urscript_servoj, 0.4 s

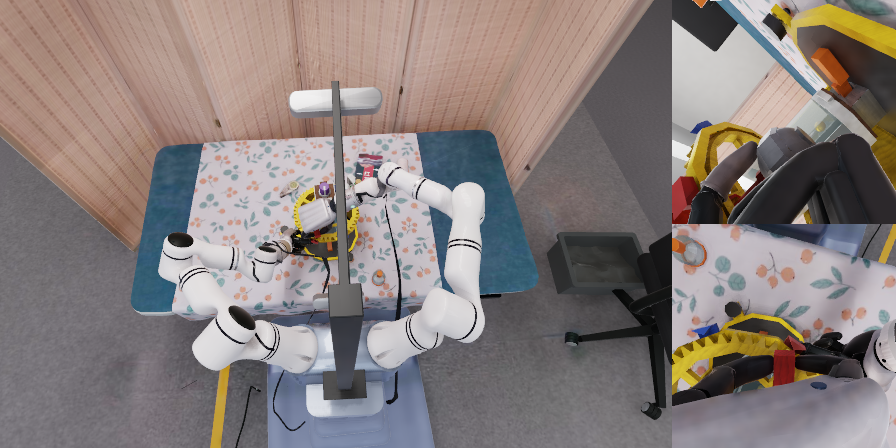R joints 74 -79 43 -66 -21 -48 -97, 348 54 204, -15 -4 -99, -23 97 0, 17, tips -7 99 115, -21 114 146, -26 82 95, -39 82 75, -57 86 66. L joints -56 -83 -29 -113 -19 57 6, 383 63 109, 34 -93 -13, 67 34 -66, 45, tips 18 90 121, 37 135 141, 39 81 90, 54 82 79, 65 87 60. Camera -183 14 1245, 48 -2 -88, -6 -100 -2
servoj([1.2969, -1.3743, 0.7580, -1.1450, -0.3692, -0.8305, -1.6965]) # right
rq_move(213) # right
set_thumb([-0.007, 0.099, 0.115]) # right
set_index([-0.021, 0.114, 0.146]) # right
set_middle([-0.026, 0.082, 0.095]) # right
set_ring([-0.039, 0.082, 0.075]) # right
set_little([-0.057, 0.086, 0.066]) # right
servoj([-0.9790, -1.4406, -0.5073, -1.9702, -0.3363, 1.0035, 0.1044]) # left
rq_move(142) # left
set_thumb([0.018, 0.090, 0.121]) # left
set_index([0.037, 0.135, 0.141]) # left
set_middle([0.039, 0.081, 0.090]) # left
set_ring([0.054, 0.082, 0.079]) # left
set_little([0.065, 0.087, 0.060]) # left

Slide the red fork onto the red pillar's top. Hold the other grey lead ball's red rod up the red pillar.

servoj([1.3044, -1.3840, 0.7614, -1.1173, -0.3684, -0.8393, -1.7012]) # right
rq_move(235) # right
set_thumb([-0.007, 0.099, 0.116]) # right
servoj([-0.9734, -1.4480, -0.5047, -1.9650, -0.3252, 0.9965, 0.1026]) # left
rq_move(167) # left
set_index([0.037, 0.134, 0.141]) # left
